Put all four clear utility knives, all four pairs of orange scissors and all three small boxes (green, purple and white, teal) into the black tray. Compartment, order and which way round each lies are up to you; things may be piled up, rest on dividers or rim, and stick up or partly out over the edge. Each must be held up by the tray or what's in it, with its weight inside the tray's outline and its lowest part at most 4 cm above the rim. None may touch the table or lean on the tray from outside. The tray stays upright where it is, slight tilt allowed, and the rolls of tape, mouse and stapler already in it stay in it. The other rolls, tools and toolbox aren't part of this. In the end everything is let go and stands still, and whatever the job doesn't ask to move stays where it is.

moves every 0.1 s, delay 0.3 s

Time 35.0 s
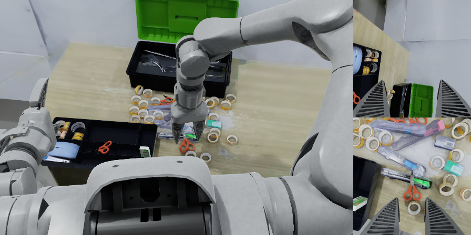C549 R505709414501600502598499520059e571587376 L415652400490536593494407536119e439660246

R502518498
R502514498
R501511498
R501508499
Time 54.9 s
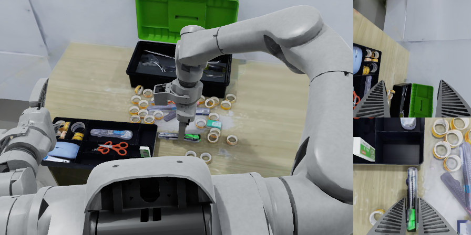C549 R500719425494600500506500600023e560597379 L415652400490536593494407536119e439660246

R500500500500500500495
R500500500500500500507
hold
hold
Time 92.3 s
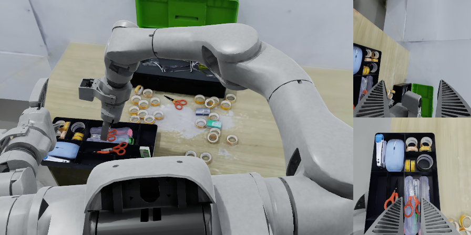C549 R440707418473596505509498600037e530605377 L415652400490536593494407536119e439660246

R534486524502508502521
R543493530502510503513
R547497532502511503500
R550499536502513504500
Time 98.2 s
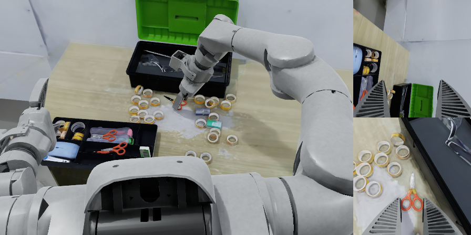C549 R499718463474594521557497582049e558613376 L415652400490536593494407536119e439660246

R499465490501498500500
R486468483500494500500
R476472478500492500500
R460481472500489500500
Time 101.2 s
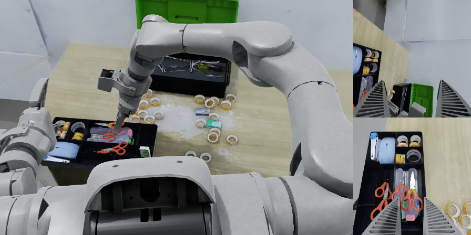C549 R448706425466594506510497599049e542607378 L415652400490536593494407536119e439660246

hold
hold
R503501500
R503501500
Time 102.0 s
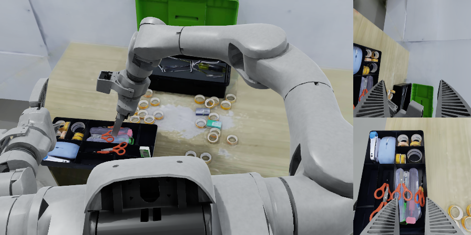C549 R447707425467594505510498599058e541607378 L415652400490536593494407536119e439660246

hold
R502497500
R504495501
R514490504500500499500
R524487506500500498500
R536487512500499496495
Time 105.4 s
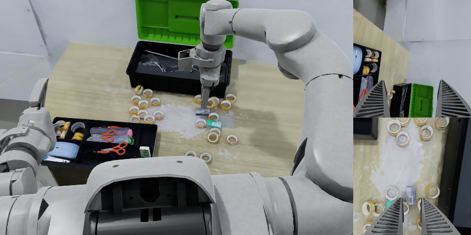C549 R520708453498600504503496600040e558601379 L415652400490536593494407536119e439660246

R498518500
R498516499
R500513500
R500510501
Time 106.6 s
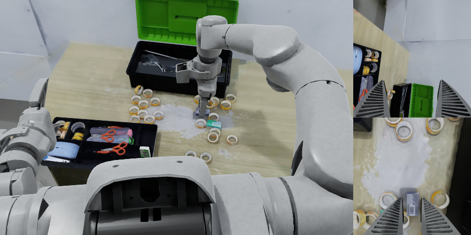C549 R518719453499600503500497600037e554608378 L415652400490536593494407536119e439660246

R500500500500500500495
R500499500500500500495
R499499500500500500495
R499500500500500500495
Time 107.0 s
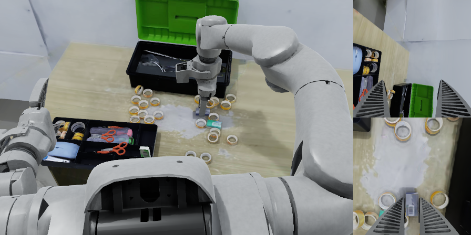C549 R518719453499600503500497600030e553609378 L415652400490536593494407536119e439660246

R500500500500500500495
R500499500500500500495
R500499500500500500495
R500500500500500500508
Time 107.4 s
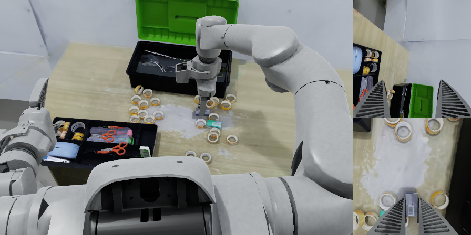C549 R518719453499600503500497600026e553609378 L415652400490536593494407536119e439660246

hold
hold
hold
R500495500
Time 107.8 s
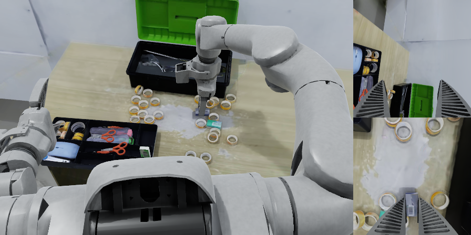C549 R518719453499600503500497600026e553608378 L415652400490536593494407536119e439660246

R500491500
R501483500
R501477500
R498471499
R495469496
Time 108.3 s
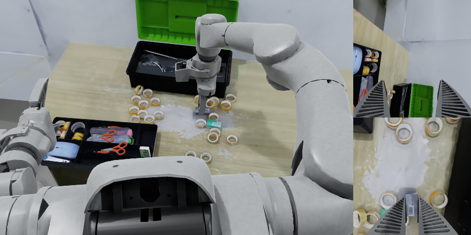C549 R518716452499600503500497600026e554606378 L415652400490536593494407536119e439660246

R484471489500501501500
R475474484500502501500
R464481479500502500500
R458488476500502500500
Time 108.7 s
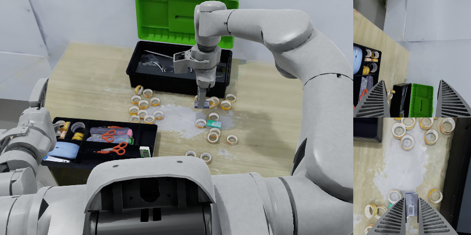C549 R515705450499600503501497600026e556598379 L415652400490536593494407536119e439660246

R451495471500502500500
R451499469
R451501467500502500500
R451503466
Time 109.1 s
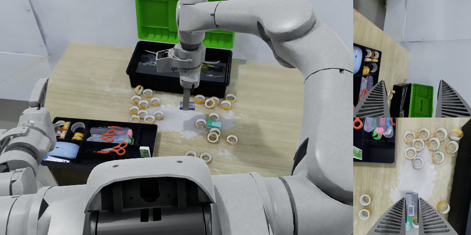C549 R499700440498600502505498600026e552594380 L415652400490536593494407536119e439660246

R457505469499502499500
R460507472
R470508480
R477509484500501500500e482502497
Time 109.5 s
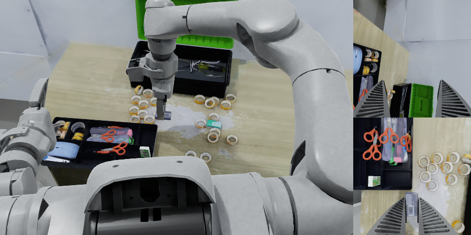C549 R480699428498600502508498600026e542595380 L415652400490536593494407536119e439660246

R489508492e491498498
R496504501
R498501503
hold
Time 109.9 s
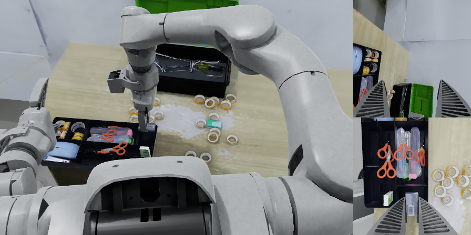C549 R471703421499600501509499600026e534597379 L415652400490536593494407536119e439660246

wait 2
R500505501
R500509501
R500517500
R500522500
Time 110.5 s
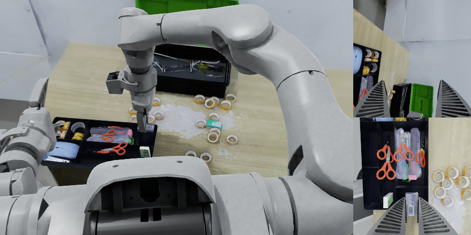C549 R470703422499600502509498600026e533598378 L415652400490536593494407536119e439660246

R500525499
R500525499e496509498
R500521499e497506498
R497512501
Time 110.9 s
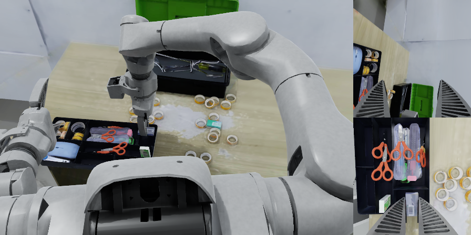C549 R470710422498600502510498600026e533601378 L415652400490536593494407536119e439660246

R499507500500500501514
R500504500500500500511
R500501499499500500506
hold
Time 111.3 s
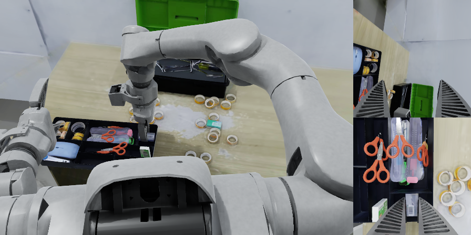C549 R470716422498600502509498600030e532603377 L415652400490536593494407536119e439660246

hold
hold
hold
hold
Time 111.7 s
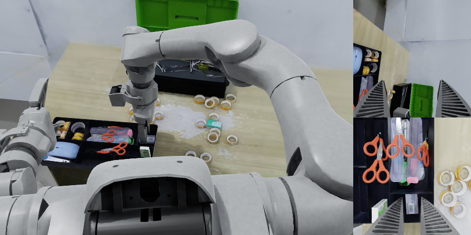C549 R470716421498600502510499600036e532603377 L415652400490536593494407536119e439660246

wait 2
R500496500
R500492500
R501482501
R501475500
R504471502
R509471502
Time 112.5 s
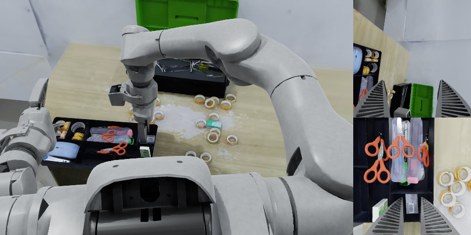C549 R471714421498600502509499600036e532601378 L415652400490536593494407536119e439660246

R521475505500502500500
R530480507e525474504
R542488511500503499500e531477503
R547491516501503499500
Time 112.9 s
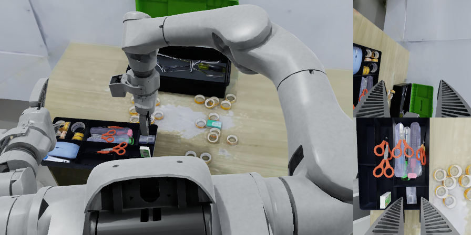C549 R474704422498600501509499600036e537595379 L415652400490536593494407536119e439660246

R554495515500503499500
R558496515500503499500
R560496515500504499500
R561497515500504499500
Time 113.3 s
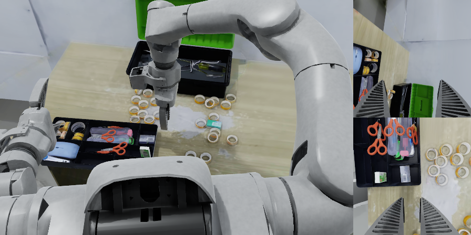C549 R493702426501600500513499599036e550588380 L415652400490536593494407536119e439660246

R558499514500504500500
R554500513500503500500
R548504512500503500500
R542507510500503500500
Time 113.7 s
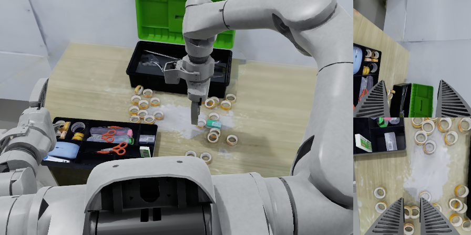C549 R518702431503600500517500599036e564585378 L415652400490536593494407536119e439660246

R532510508
R523511506
R511509502
R504507501
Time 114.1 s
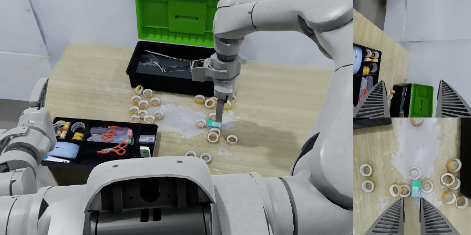C549 R535705435503600500520499598036e573586375 L415652400490536593494407536119e439660246

R501504501
hold
hold
hold
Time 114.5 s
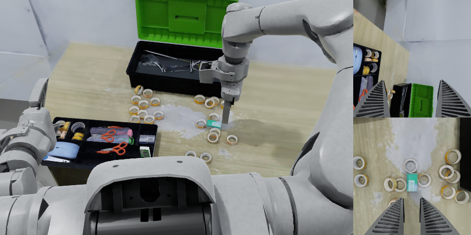C549 R538708436503600500521500598036e575587375 L415652400490536593494407536119e439660246

R500504500
R500508500
R500513500501499501500
R500516500
R500517498
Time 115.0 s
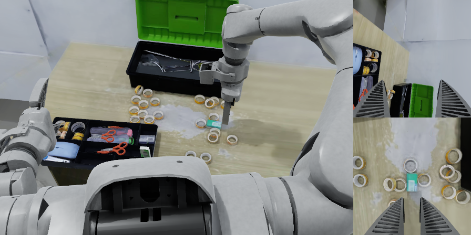C549 R538710436503600500521500598036e575589375 L415652400490536593494407536119e439660246

R499516499
R499512500
R498508501
R498505501
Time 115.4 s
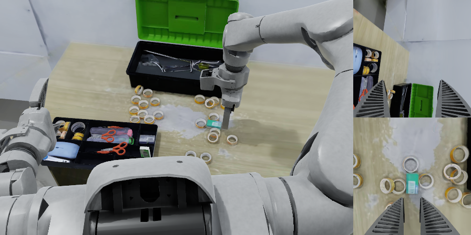C549 R539716436503600500520499598036e575592374 L415652400490536593494407536119e439660246

R498504501
R497503502
R497501502
R496500502
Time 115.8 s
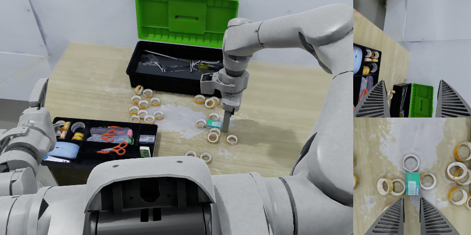C549 R539719435503600500520499598036e575594375 L415652400490536593494407536119e439660246

R495500502
R493500502
R491499503
R492499502
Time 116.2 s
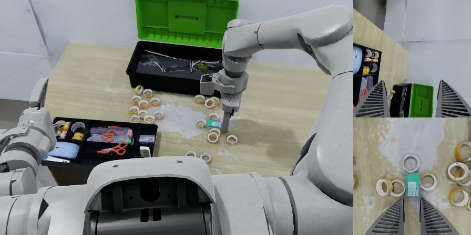C549 R538720436503600500520499598036e574594375 L415652400490536593494407536119e439660246

R493500501
R496500500500501500495
R497499499500501500495
R498499499500500500495
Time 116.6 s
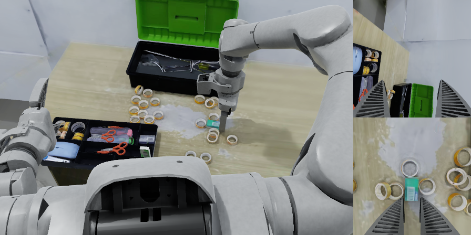C549 R536720437502600501519499598036e573595375 L415652400490536593494407536119e439660246

R498499499500500501495
R498499500500500501495
R498499501500500500495
R498499501500500500495
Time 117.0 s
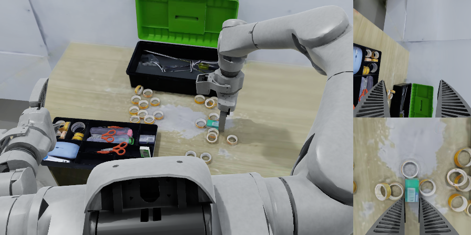C549 R536720436502600500520499598028e572595376 L415652400490536593494407536119e439660246

R499499500500500500495
R500499499500500500507
hold
hold
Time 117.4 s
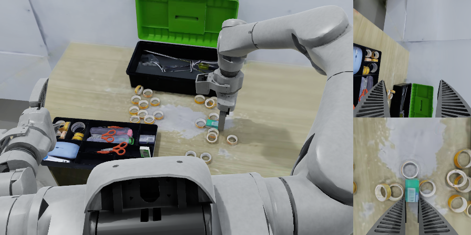C549 R535720437502600501520499598027e572595376 L415652400490536593494407536119e439660246

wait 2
R500496501
R500491501
R500483500
R500476499
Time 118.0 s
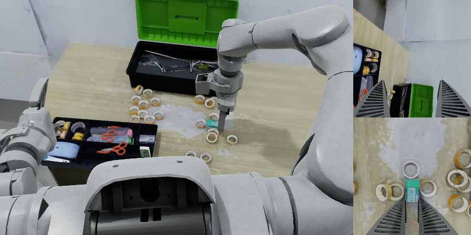C549 R535719436502600501519499598027e572594375 L415652400490536593494407536119e439660246

R496471499
R492470498
R479472494500499501500
R468474491
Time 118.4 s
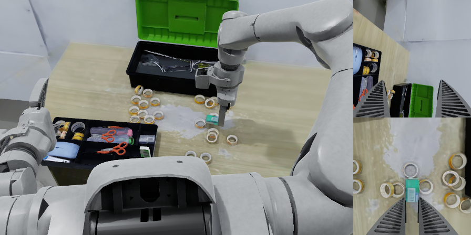C549 R534711436502600501520499598027e573589375 L415652400490536593494407536119e439660246

R457483488501497501500
R451490488501496501500
R446497484500496501500
R443502482500496500500
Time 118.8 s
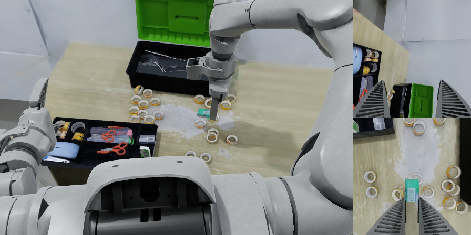C549 R522701433500600501519499598027e569584376 L415652400490536593494407536119e439660246

R443504482500496500500
R444504482500496500500
R450506484500497500500
R454508485500497501500
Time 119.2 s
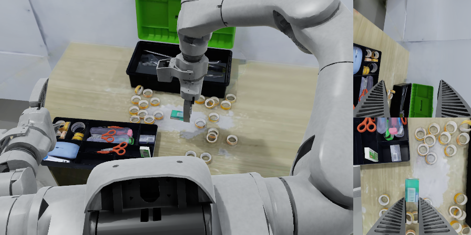C549 R499699427498600502513498599027e558585379 L415652400490536593494407536119e439660246

R466509489
R475509491
R487508495
R495507497
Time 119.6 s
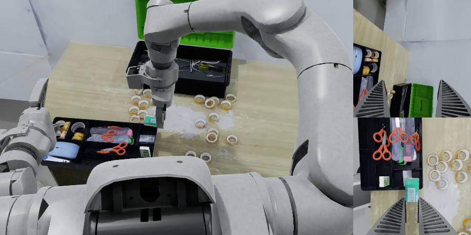C549 R481701422497600502510498599027e546588380 L415652400490536593494407536119e439660246

R499505499
R500503499
hold
hold
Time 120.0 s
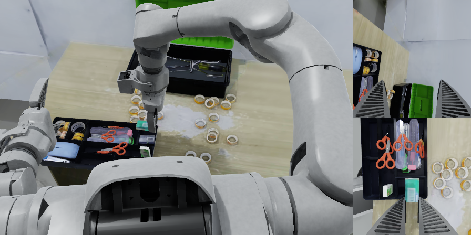C549 R478702421497600502510498599027e542591380 L415652400490536593494407536119e439660246

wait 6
R500504500
R500508500
R500514501
R500518502
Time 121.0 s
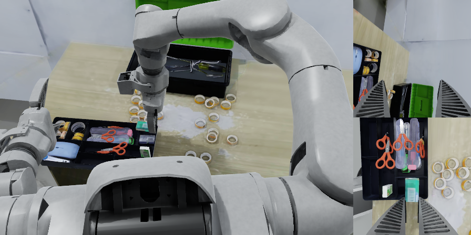C549 R478703421497600502510498599027e542592380 L415652400490536593494407536119e439660246

R501517502
R501513501
R501507502501499500514e499499500
R501503502501499500510e499496500
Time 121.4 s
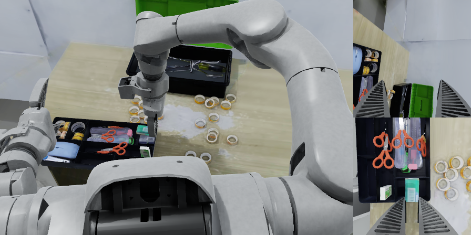C549 R478709420497600502510499599027e541594380 L415652400490536593494407536119e439660246

R500500500500500500505
hold
hold
hold
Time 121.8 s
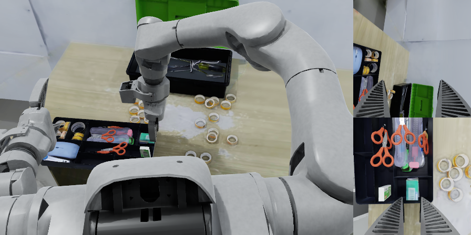C549 R478711420497600501510499599036e541595380 L415652400490536593494407536119e439660246

hold
R501495501
R501491501
R501482500
R501474500
R498468500501500501500
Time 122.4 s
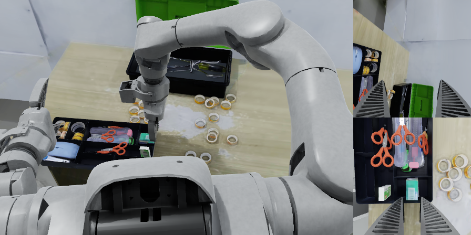C549 R478710420497600502510499600036e541593380 L415652400490536593494407536119e439660246

R496466499503500501500
R494469499505500502540
R492472498506500503540e509475498
R492481497506501503528e508479498
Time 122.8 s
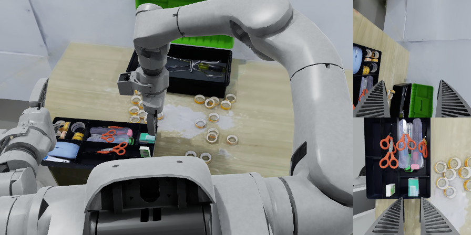C549 R477699419496600502510498600036e543587380 L415652400490536593494407536119e439660246

R490486501507500503509
R491493500505499502500
R494497499503500502500
R497498499
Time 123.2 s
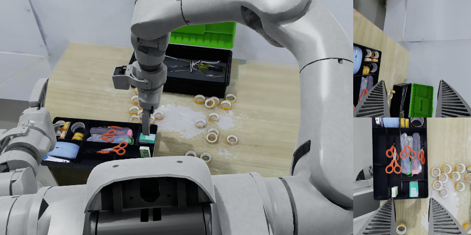C549 R474691417492599510511490599079e546580379 L415652400490536593494407536119e439660246

Re500493499
Re498493499
R498498502
R498499501
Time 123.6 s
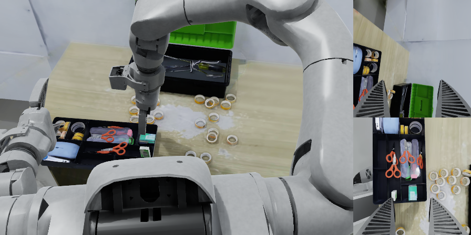C549 R473691416491599512512489599079e547580379 L415652400490536593494407536119e439660246

hold
hold
hold
hold
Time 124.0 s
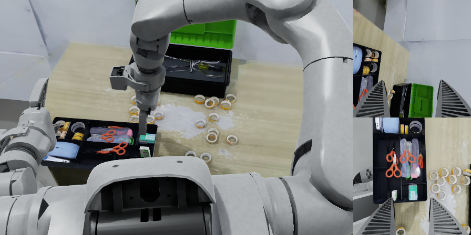C549 R472691417491599513511488599079e547578379 L415652400490536593494407536119e439660246

hold
hold
hold
hold
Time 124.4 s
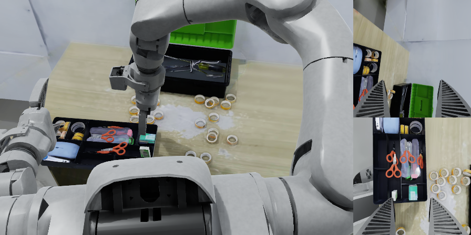C549 R472691417491599513511488599079e547578379 L415652400490536593494407536119e439660246

hold
hold
hold
hold
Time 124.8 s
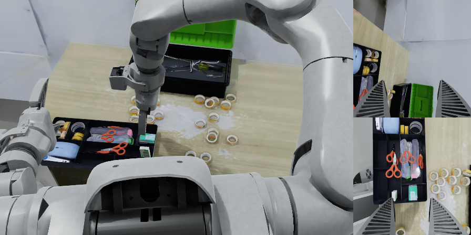C549 R472691417491599513511488599079e547578379 L415652400490536593494407536119e439660246

done
